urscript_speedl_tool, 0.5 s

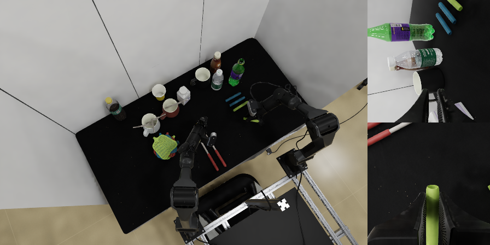R 308 1252 403, -56 79 -24, -13 20 97, 13. L 85 1196 377, 39 44 81, -16 90 -41, 8. Camera 1362, -1 96 29, 100 1 0

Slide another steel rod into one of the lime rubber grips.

speedl(in_tool([0.000, 0.000, 0.000, 0.00, 0.00, 0.00]), a=5) # right
rq_move(255) # right
speedl(in_tool([-0.187, 0.051, -0.168, -0.56, -0.98, -0.10]), a=5) # left
rq_move(187) # left
